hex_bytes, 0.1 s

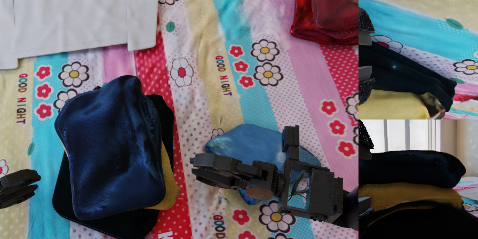R 31 651 210, -96 10 26, 10 100 -3, 53. L -341 755 202, 69 55 47, 45 -84 31, 30. Camera 819, 0 90 44, 100 0 0

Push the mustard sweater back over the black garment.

7F67FC7D48008008005D38118077DC800800800985
